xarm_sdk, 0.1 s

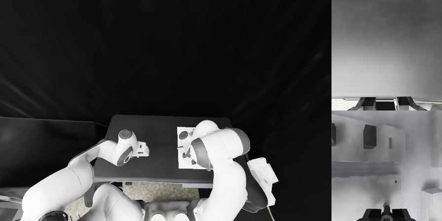R 385 -211 44, -1 -40 -92, -4 -91 40, 11. L 290 230 201, -1 0 -100, 0 -100 0, 21. Camera -77 38 1089, 66 -2 -75, -2 -100 1
right.set_servo_cartesian([384.6, -210.6, 43.6, 156.2, -0.3, -2.3])
right.set_gripper_position(120)
left.set_servo_cartesian([290.0, 230.4, 201.2, 180.0, 0.3, 0.2])
left.set_gripper_position(224)

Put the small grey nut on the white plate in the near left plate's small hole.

right.set_servo_cartesian([385.4, -213.0, 39.9, 156.0, -0.2, -2.3])
right.set_gripper_position(0)
left.set_servo_cartesian([290.0, 230.3, 201.2, 180.0, 0.3, 0.2])
left.set_gripper_position(239)
